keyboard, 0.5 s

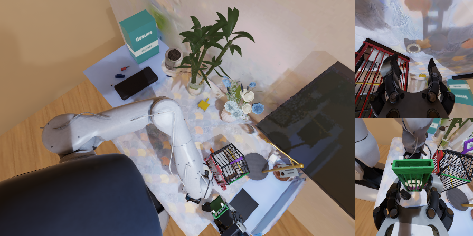R 175 807 -89, -54 30 79, 78 -16 60, 68. L 103 950 67, 11 96 26, -94 2 34, 72. Camera 1020, 0 93 36, 100 0 0

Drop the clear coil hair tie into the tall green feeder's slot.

R> x16 L> f7 w2 i2
